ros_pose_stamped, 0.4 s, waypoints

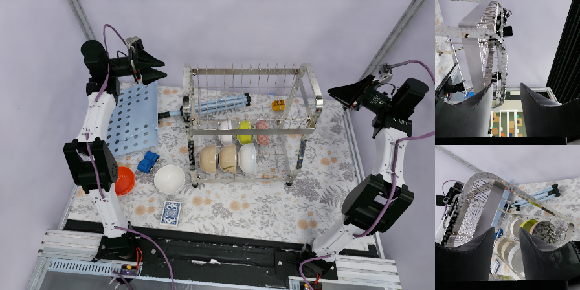R 476 -336 359, 69 72 -5, 41 -45 -79, 37. L 461 213 415, 28 -96 3, 5 4 100, 37. Camera -123 6 954, 52 2 -85, 8 -100 2
right_pose: {position: {x: 0.4759, y: -0.3357, z: 0.3593}, orientation: {x: -0.725, y: 0.040, z: -0.449, w: 0.521}}
right_gripper: {position: 0.0370}
left_pose: {position: {x: 0.4614, y: 0.2131, z: 0.4148}, orientation: {x: 0.687, y: 0.116, z: 0.081, w: 0.713}}
left_gripper: {position: 0.0373}

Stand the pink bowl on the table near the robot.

right_pose: {position: {x: 0.4885, y: -0.2454, z: 0.2016}, orientation: {x: -0.726, y: 0.075, z: -0.329, w: 0.600}}
right_gripper: {position: 0.0376}
left_pose: {position: {x: 0.4537, y: 0.2022, z: 0.4177}, orientation: {x: 0.692, y: 0.089, z: 0.084, w: 0.712}}
left_gripper: {position: 0.0377}
